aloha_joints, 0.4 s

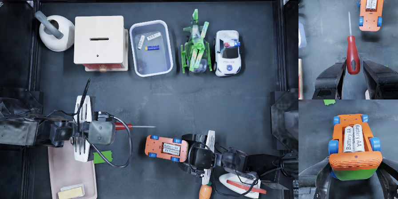R joints 29 12 53 54 -39 -24, -93 -72 47, 14 82 -56, 99 -17 -1, 60. L joints -7 -16 43 13 30 -15, -22 111 155, 3 -56 -83, -100 2 -5, 23. Camera -11 -10 749, 11 4 -99, 1 -100 -4
[-0.114, -0.276, 0.742, 0.233, 0.520, -0.266, 0.36, 0.501, 0.203, 0.918, 0.951, -0.685, -0.414, 0.93]

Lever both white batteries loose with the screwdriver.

[0.115, -0.242, 0.943, 0.643, 0.003, -0.637, 0.00, 0.375, 0.119, 0.949, 0.644, -0.603, 0.213, 0.29]
